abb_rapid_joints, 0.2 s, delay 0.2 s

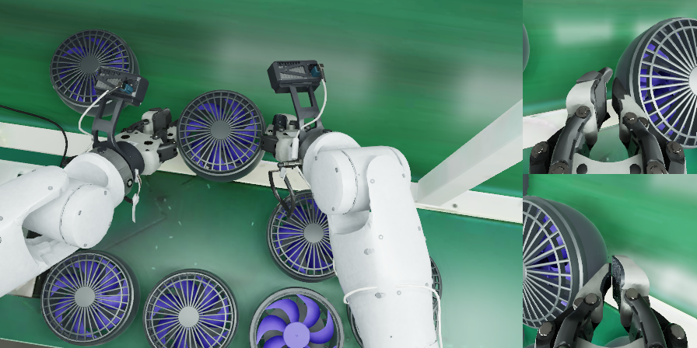R joints -65 -94 72 -78 -68 3 61, 497 6 60, 44 47 -77, 30 -88 -36, 0. L joints 50 -44 -22 -94 10 23 -10, 484 160 69, 68 -34 -65, -19 -94 29, 0. Camera 234 -7 918, 22 3 -98, 11 -99 0
T_ROB_R: MoveAbsJ [-64.8,-93.6,71.7,-78.3,-68.4,2.6,60.6], vmax, fine, tool0;
T_ROB_R: g_MoveTo 0.0;
T_ROB_L: MoveAbsJ [50.2,-43.6,-22.4,-93.9,9.7,23.5,-9.8], vmax, fine, tool0;
T_ROB_L: g_MoveTo 0.0;

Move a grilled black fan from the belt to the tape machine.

T_ROB_R: MoveAbsJ [-66.1,-93.8,66.5,-79.2,-66.1,-5.4,63.4], vmax, fine, tool0;
T_ROB_L: MoveAbsJ [66.2,-37.3,-27.1,-109.1,5.8,36.9,4.4], vmax, fine, tool0;
